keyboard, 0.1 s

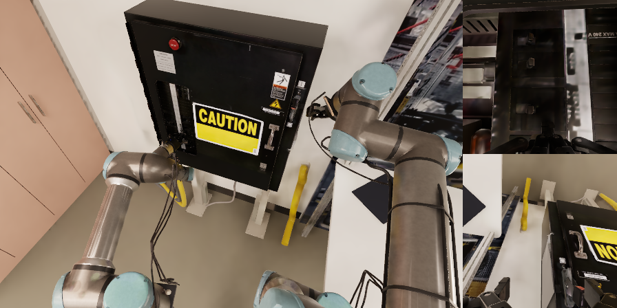R 320 506 598, 10 81 58, -99 0 16, 87. L -246 1014 1049, 40 17 90, -91 0 41, 0. Camera 868, 2 75 66, 100 -3 0

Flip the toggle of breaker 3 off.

R> a2 r1 w5 L> d3 f5 s1
